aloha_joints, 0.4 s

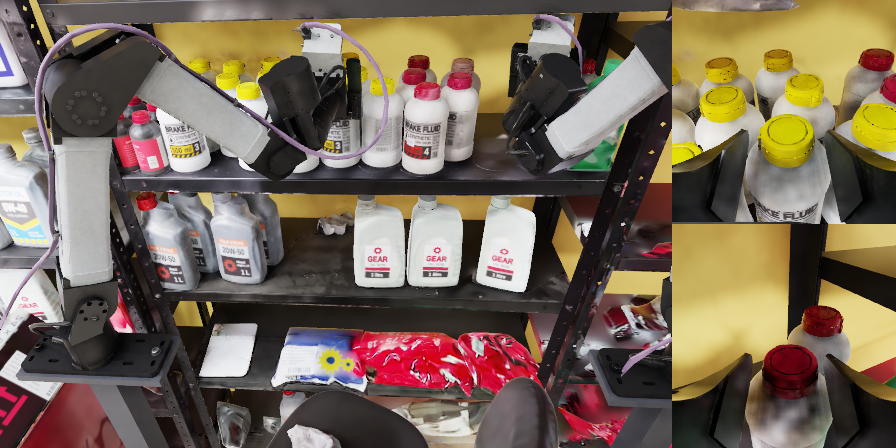R joints 30 106 51 83 54 -24, 454 -305 151, 85 -44 28, -46 -89 2, 59. L joints -52 107 60 62 -43 12, 404 77 149, 97 -15 19, -14 -99 -2, 63. Camera -411 2 450, 80 9 -59, 8 -100 -4
[-0.908, 1.864, 1.042, 1.089, -0.743, 0.205, 0.73, 0.526, 1.856, 0.887, 1.455, 0.944, -0.422, 0.68]

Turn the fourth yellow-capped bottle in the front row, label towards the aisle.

[-0.908, 1.879, 1.067, 1.081, -0.750, 0.208, 0.34, 0.526, 1.856, 0.888, 1.456, 0.947, -0.416, 0.34]
